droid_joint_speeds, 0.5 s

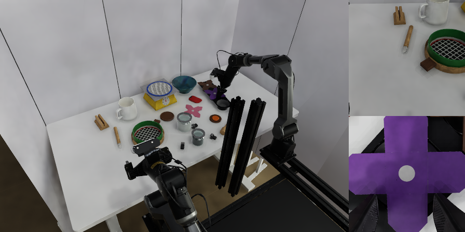R joints -5 112 -81 11 51 -45, 427 -310 45, 22 15 -96, 56 -83 -1, 46. L joints -2 0 -30 2 62 -2, 110 308 205, 87 -2 -48, -2 -100 0, 100. Camera -393 497 848, 64 -40 -66, -53 -85 0

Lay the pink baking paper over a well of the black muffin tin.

[0.25, -0.15, -0.02, -0.15, 0.12, 0.58, 0.54, 0.00, 0.00, 0.00, 0.00, 0.00, 0.00, 0.00]
